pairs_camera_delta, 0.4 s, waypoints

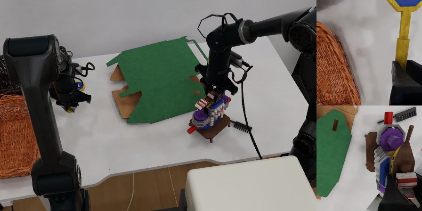R 170 -32 1062, 2 65 76, 70 53 -47, 26. L -287 7 1122, -10 52 85, 99 15 3, 15. Camera 989, 0 -64 -77

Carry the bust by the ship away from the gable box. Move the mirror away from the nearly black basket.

R: position x=+110 y=-15 z=+0 rotation rx=+1.8 ry=-8.9 rz=-9.1 grip=-26 | L: position x=+27 y=+23 z=-35 rotation rx=+1.6 ry=-15.5 rz=-22.2 grip=-15
